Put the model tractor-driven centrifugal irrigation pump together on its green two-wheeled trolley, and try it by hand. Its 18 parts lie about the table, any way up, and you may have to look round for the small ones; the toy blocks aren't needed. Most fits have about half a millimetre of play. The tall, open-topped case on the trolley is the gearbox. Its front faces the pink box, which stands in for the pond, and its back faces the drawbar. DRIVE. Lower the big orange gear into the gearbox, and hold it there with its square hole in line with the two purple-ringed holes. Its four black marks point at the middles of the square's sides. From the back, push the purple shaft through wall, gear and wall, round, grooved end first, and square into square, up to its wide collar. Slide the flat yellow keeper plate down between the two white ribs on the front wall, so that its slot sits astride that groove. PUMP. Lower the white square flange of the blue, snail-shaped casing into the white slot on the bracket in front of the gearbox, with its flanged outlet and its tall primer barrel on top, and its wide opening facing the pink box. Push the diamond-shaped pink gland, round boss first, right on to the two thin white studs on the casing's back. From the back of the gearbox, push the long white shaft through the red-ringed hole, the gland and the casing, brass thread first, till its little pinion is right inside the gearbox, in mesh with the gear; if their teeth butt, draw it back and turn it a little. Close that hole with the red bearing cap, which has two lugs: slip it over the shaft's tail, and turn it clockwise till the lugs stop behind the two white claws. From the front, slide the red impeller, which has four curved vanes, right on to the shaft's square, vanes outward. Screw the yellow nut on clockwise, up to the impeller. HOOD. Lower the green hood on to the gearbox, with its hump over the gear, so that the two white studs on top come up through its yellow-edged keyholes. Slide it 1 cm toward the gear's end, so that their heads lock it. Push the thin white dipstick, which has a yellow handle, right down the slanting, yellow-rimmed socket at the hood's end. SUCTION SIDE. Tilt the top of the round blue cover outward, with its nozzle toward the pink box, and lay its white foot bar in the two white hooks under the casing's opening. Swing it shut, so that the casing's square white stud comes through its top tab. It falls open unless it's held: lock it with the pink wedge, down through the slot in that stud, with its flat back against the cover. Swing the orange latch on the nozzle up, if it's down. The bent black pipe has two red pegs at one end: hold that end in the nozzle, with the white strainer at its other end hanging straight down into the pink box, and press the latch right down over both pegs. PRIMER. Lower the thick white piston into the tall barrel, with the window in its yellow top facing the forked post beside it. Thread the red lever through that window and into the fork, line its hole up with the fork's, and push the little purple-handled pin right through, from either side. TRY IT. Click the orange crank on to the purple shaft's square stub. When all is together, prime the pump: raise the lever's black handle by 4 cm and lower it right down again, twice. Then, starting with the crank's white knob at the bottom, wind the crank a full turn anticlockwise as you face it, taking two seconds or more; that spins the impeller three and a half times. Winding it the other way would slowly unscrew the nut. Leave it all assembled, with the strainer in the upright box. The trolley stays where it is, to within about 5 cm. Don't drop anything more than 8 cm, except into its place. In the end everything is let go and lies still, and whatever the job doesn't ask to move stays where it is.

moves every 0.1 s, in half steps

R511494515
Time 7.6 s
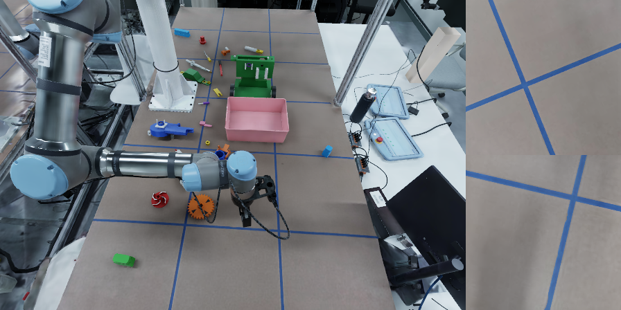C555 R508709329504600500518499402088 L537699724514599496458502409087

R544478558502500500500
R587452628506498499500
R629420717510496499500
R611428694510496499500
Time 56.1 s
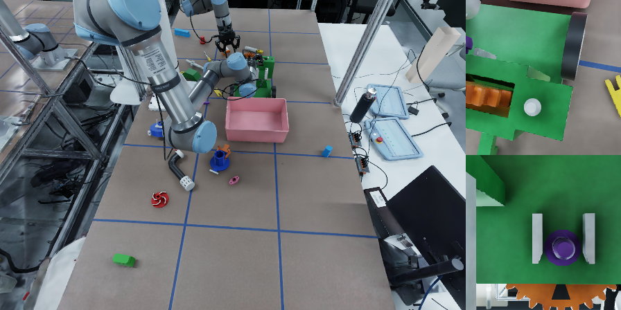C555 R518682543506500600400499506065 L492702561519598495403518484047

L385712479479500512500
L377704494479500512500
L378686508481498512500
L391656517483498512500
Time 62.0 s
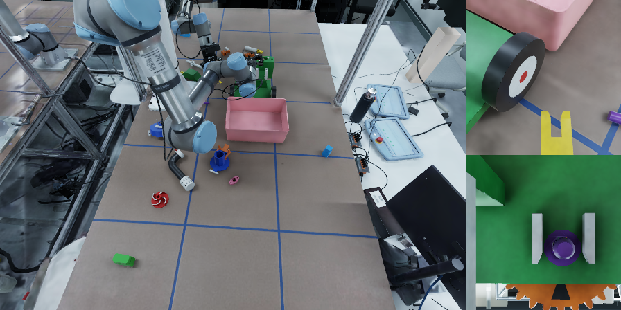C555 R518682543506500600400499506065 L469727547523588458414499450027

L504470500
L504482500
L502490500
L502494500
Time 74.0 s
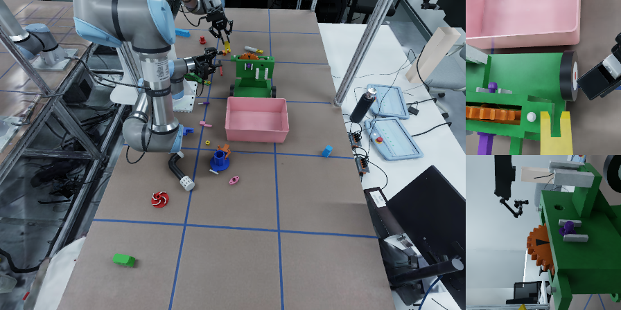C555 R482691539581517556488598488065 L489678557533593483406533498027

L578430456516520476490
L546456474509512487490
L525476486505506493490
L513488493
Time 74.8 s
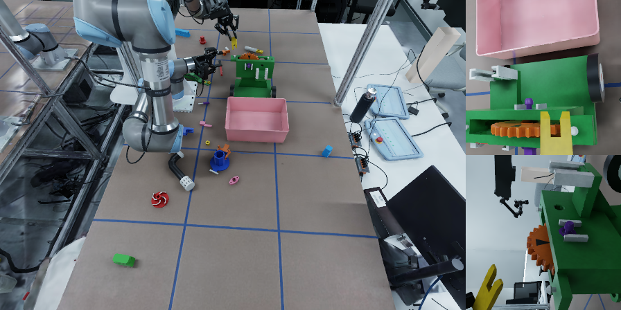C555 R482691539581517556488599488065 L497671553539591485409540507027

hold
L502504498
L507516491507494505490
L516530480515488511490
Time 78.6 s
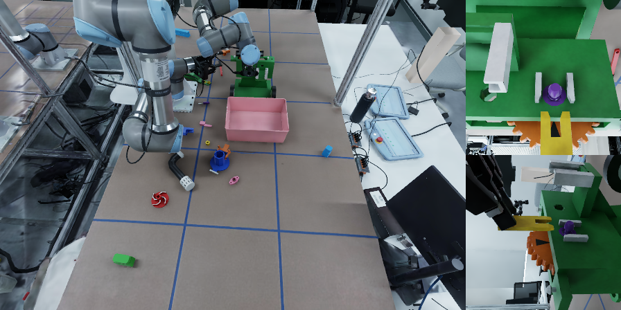C555 R482691539581517556488599488065 L517680535504550586400501504027

L500508498
L498506498
L498504498
hold
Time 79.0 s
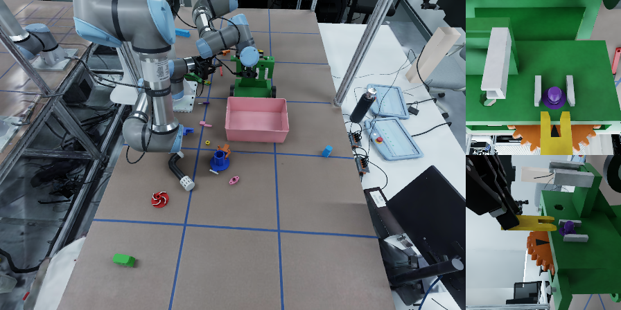C555 R482691539581517556488599488065 L517681534505550587400500505027

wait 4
L500498500
L502498498502500500490
L502498500
L502500502
L502502504
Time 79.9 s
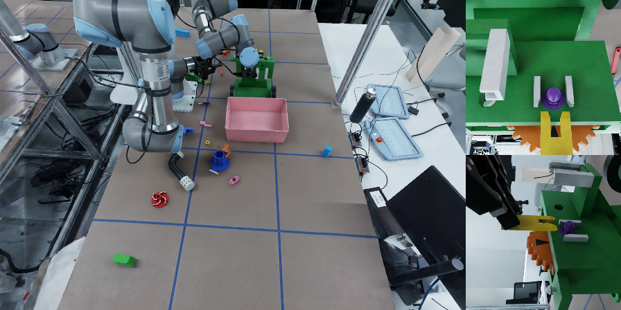C555 R482691539581517556488599488065 L517681534505549587400500506027

L501504506
L501504506
L501506508
L501506510
L501506510
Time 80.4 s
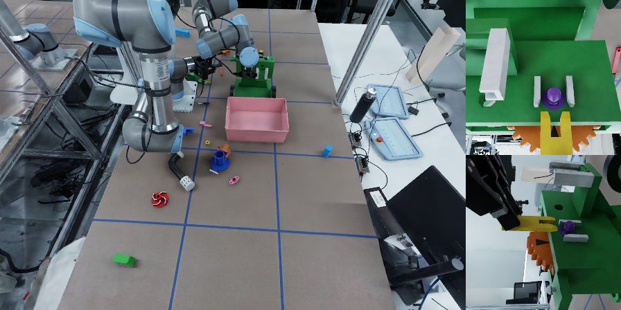C555 R482691539581517556488599488065 L517681535505549587400500506027

L501506510
L501508510
L501508510
L501508512
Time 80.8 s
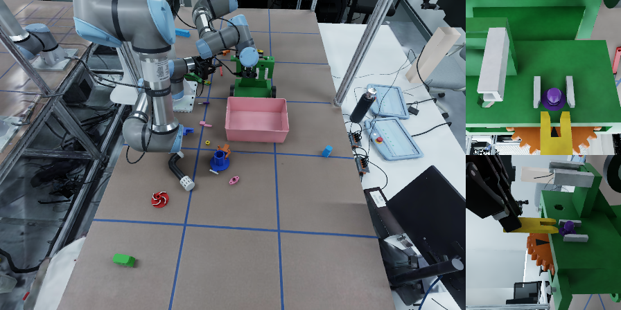C555 R482691539581517556488598488065 L517681535505549587400500506027

L501508512
L501508512
L503506510
L503504508
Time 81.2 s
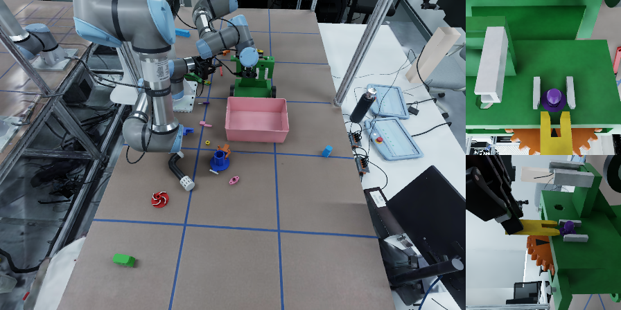C555 R482691539581517556488598488065 L517682536505549587400500506027

L503504506
L503504506
L503502506
L502502504
L502502504
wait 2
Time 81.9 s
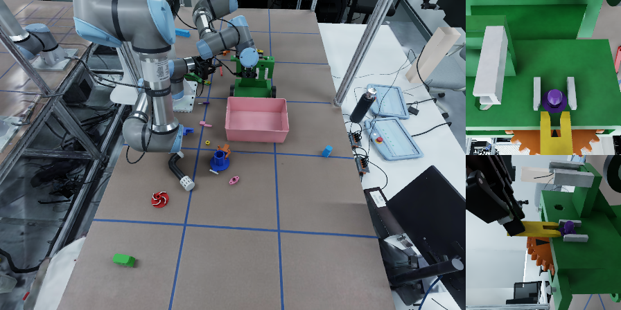C555 R482691539581517556488598488065 L517682537505549587400500506027

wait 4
L500498498
L500504498
L498508498
L498510498
L498512498
L498514500
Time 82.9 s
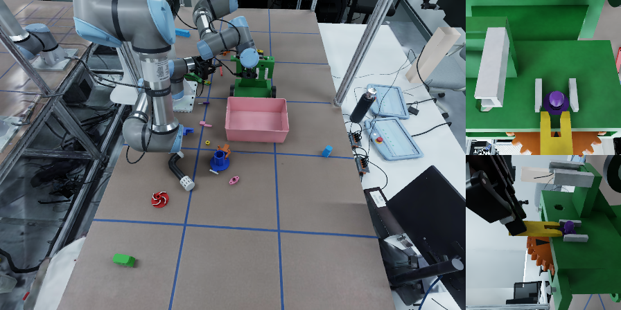C555 R482691539581517556488598488065 L518683537505549587400500506027

L498514500
L496514500
L496514498
L496514498
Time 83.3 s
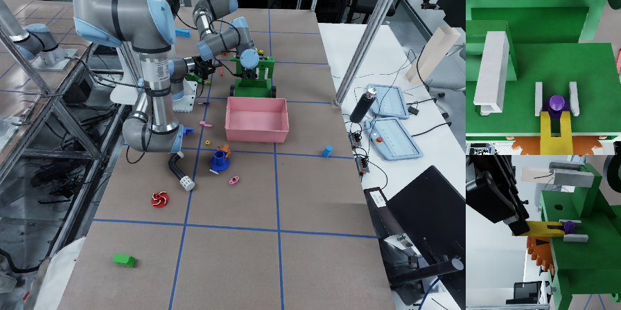C555 R482691539581517556488598488065 L518684537505549587400500506027

L498514498
L498514498
L498512498
L498512498
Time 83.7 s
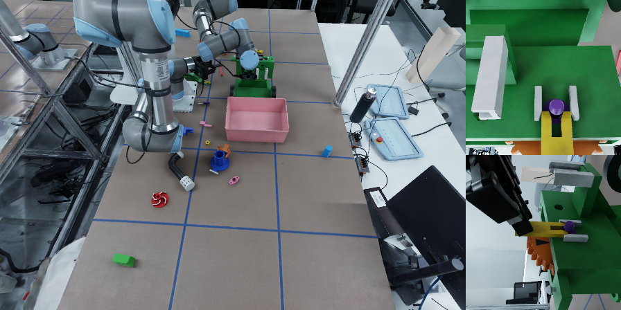C555 R482691539581517556488598488065 L518685537505549587400500506027

L498512500
L498512500
L498512498
L498512498
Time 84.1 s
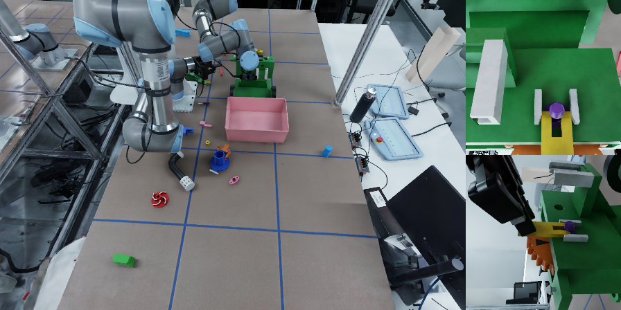C555 R482691539581517556488598488065 L518686537505549587400500506027

L498512498
L498512498
L498510500
L498508500
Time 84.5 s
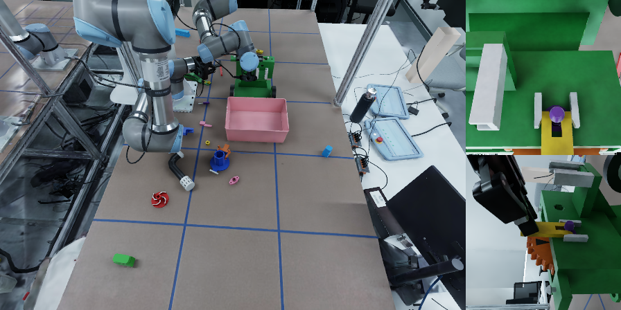C555 R482691539581517556488598488065 L518687537505549587400500506027

L498506500
L498504500
L498504498
L498504498
L498504498
L498504498
L498504498
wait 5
L498504498
L498508498
L498510498
L498510498
L498512498
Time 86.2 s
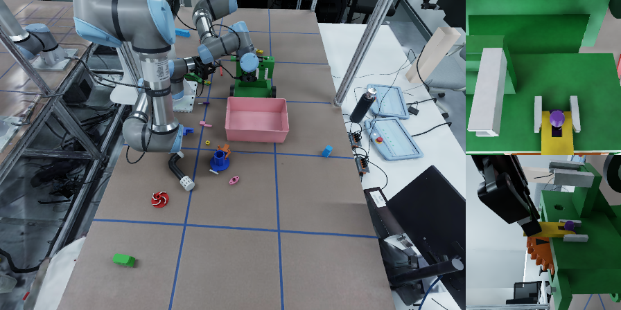C555 R482691539581517556488598488065 L518688537505549587400500506027

L498512498
L498510500
L498510500
L498510500
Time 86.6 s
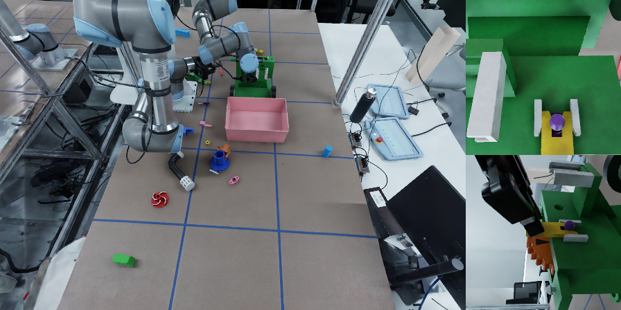C555 R482691539581517556488598488065 L518689537505549587400500506027

L498512500
L498512500
L498512500
L498512500
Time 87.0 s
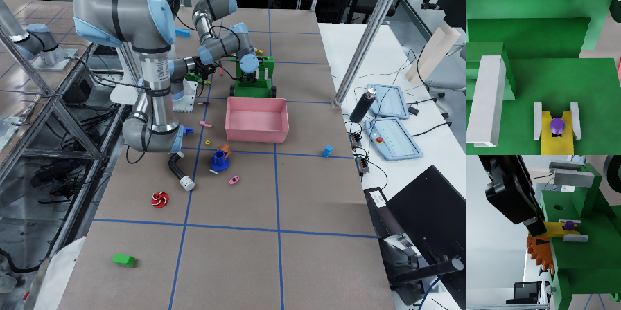C555 R482691539581517556488598488065 L518690537505549587400500506027

L498512500
L498510500
L498508500
L498506500
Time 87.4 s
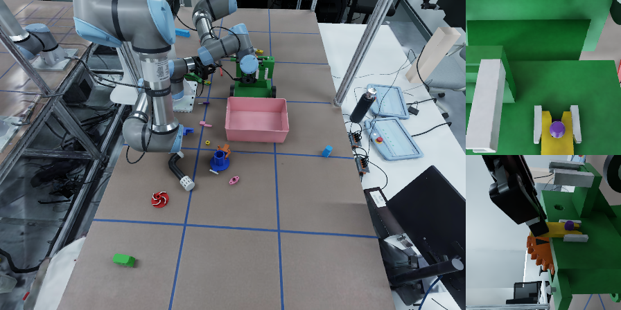C555 R482691539581517556488598488065 L518690537505549587400500506027

L498506500
L498506500
L498506500
L498504500
L498504500
L498504500
L498504500
L498504500
L498504500
L498504500
L498504498502500500518
L498504498502500500518
L498504498502500500518
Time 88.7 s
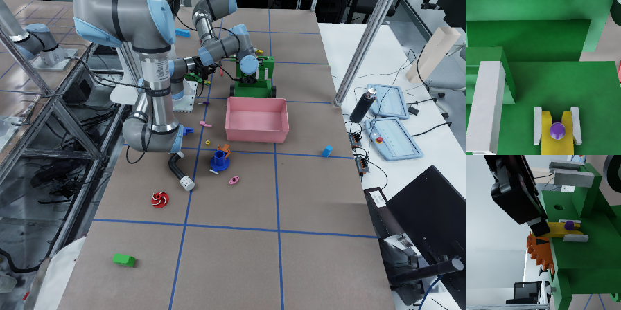C555 R482691539581517556488598488065 L518691537505549587400500505027

L498502498500500500518
L497494490500500500518
L496486478500500500505
L495478470
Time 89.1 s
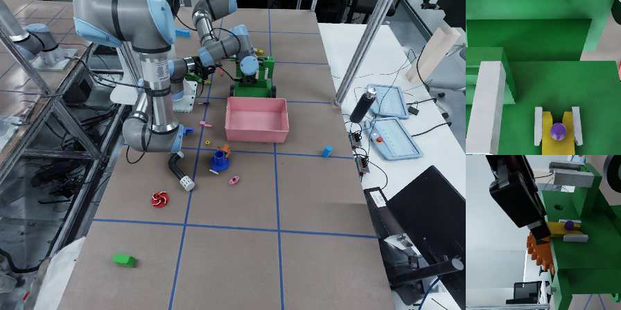C555 R482691539581517556488598488065 L518691537505548588400500505045

L495478470
L496472474
L496466480496502498500
L498460484496504498500
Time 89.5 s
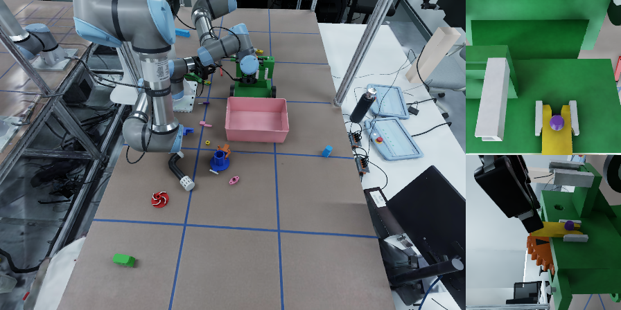C555 R482691539581517556488598488065 L518688534505548588400500505045

L499452486496504496500
L501448488494506497500
L501450488494506497500
L505450493493506495500
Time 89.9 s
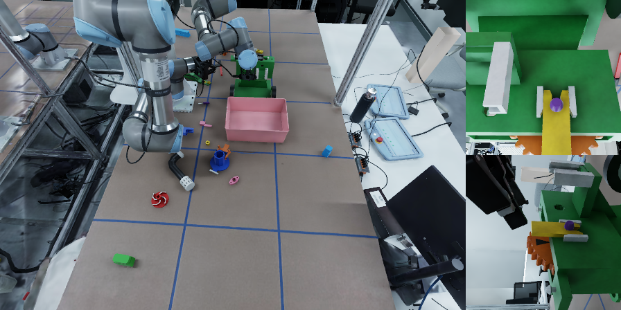C555 R482691539581517556488598488065 L518682533507550586400502508045

L508452501493506495500
L511452507493506493500
L511454511491508493500
L511454513491508493500
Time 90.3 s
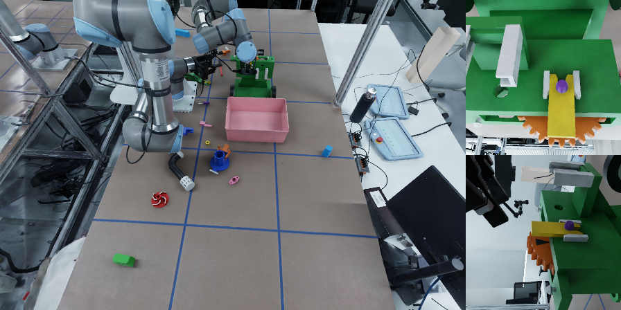C555 R482691539581517556488598488065 L519676533511552584401505510045

L511454513491508493500
L511454513491508493500
L509462511493508493500
L511464515491508493500
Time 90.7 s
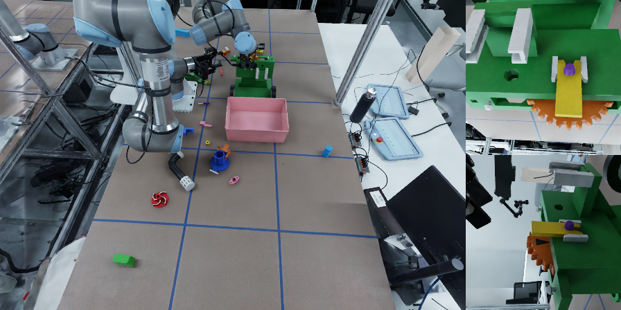C555 R482691539581517556488598488065 L520671534516555582401508513045

L514464519491508491500
L516464523491510491500
L517464527489510491500
L517464529489510491500
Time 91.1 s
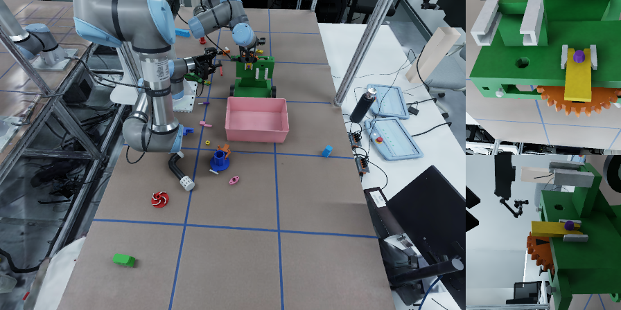C555 R482691539581517556488598488065 L522667536521558579402512517045

L517462529489510491500
L514468525491510491500
L517470527491510491500
L517472529489510489500
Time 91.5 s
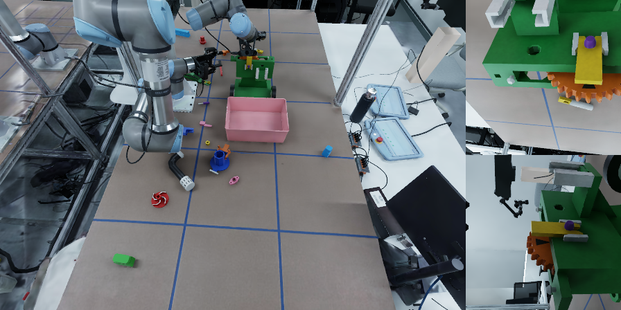C555 R482691539581517556488598488065 L524663540526560576403517520045

L517472533489512489500
L519472534487512489500
L520472536487512489500
L520472538487514487500
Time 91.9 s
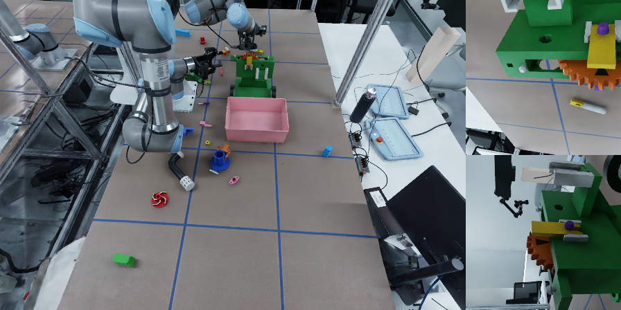C555 R482691539581517556488598488065 L526660543533562571405522524045

L520476538485514487500
L520478540485514485500
L520480540485516485500
L518482542485516485500
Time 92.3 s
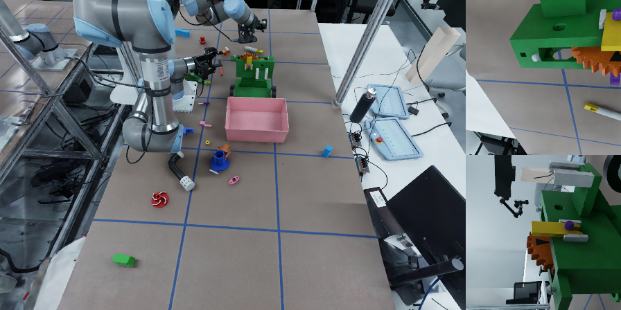C555 R482691539581517556488598488065 L528657548540565565408529528045

L518482542483516486500
L513486533487512489500
L513488533485514487500
L513492535485514485500
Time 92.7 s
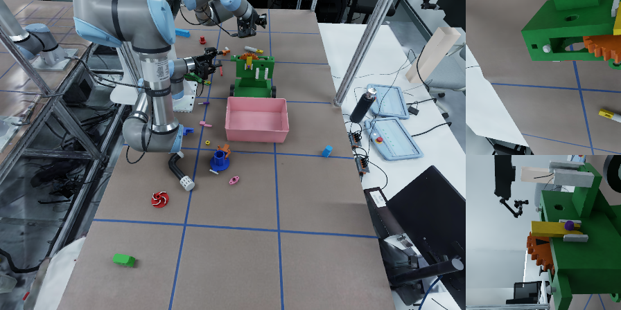C555 R482691539581517556488599488065 L530655552547566558412536531045

L516494539482516484500
L516494543480518482500
L511496533485514487500
L509500533483518486500
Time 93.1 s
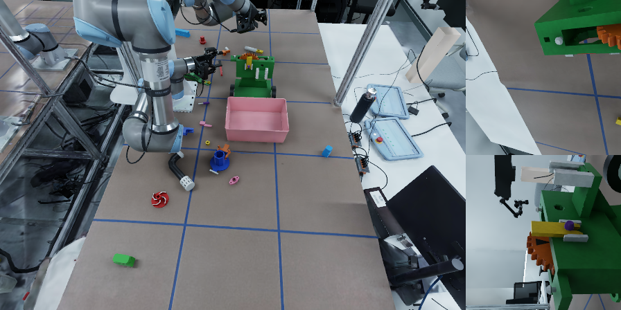C555 R482691539581517556488598488065 L532655557556567550417544534045

L509504533482520484500
L509508535478522480500
L507506529482518484500
L505512530478520482500
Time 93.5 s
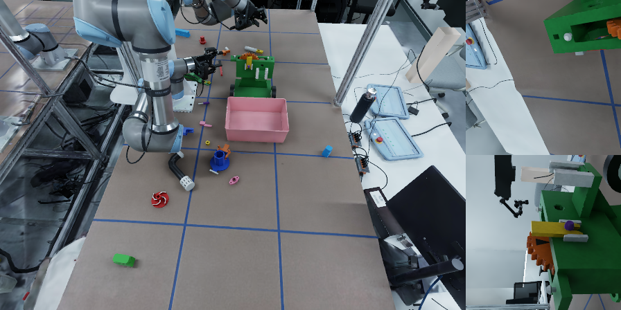C555 R482691539581517556488598488065 L534655561563566541422552536045

L503516530476522480500
L501518530476524478500
L499524526474526476500
L496530524471528475500
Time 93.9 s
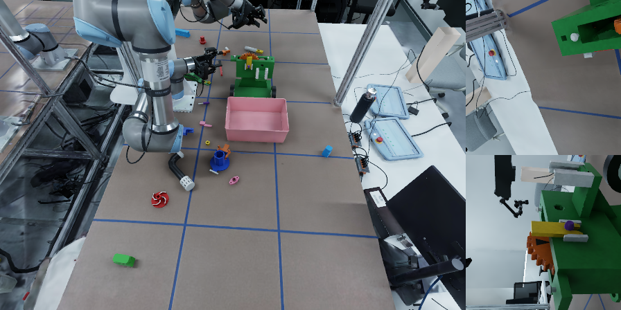C555 R482691539581517556488599488065 L534658565573563527432563537045

L494528519476524476500
L491530513474524476500
L489534509474524476500
L486534505474524478500
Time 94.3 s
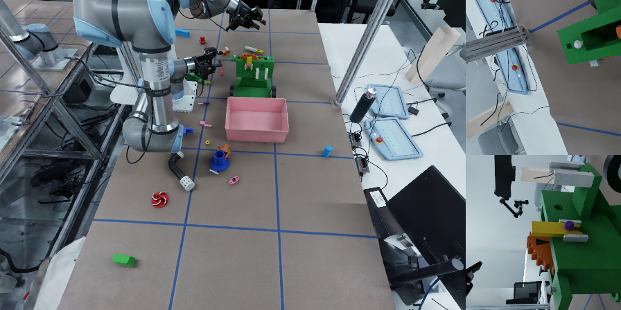C555 R482691539581517556488599488065 L534662567581557512443573537045

L484536502476524478500
L482538498476524478500
L481538494476524478500
L483530494480520484500
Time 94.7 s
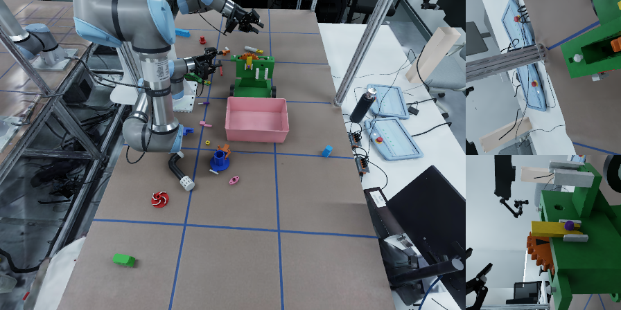C555 R482691539581517556488599488065 L532666566587550498453582534045

L483532490482518484500
L483534488482518484500
L482536484480518484500
L483532486483516486500
